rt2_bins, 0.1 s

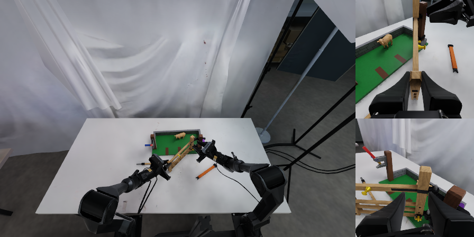R 383 -73 172, 68 70 -24, 73 -67 12, 37. L 289 103 137, 60 -65 -46, -73 -68 -1, 18. Camera -99 50 967, 66 -1 -75, -2 -100 -1

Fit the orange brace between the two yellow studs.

0 127 129 122 114 129 129 158 130 130 128 128 128 125 255
